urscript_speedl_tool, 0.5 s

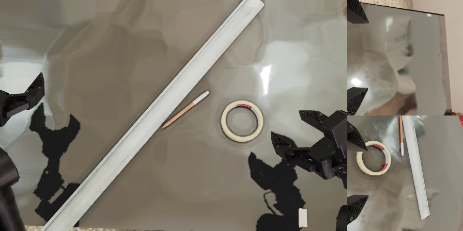R 248 923 207, -42 70 58, 81 0 58, 75. L -329 881 327, 22 58 79, 96 0 -27, 103. Camera 1039, 0 97 24, 100 0 0

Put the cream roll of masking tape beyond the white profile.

speedl(in_tool([0.008, -0.147, 0.135, 0.47, -0.33, -0.56]), a=5) # right
rq_move(142) # right
speedl(in_tool([0.000, 0.000, 0.000, 0.00, 0.00, 0.00]), a=5) # left
rq_move(0) # left
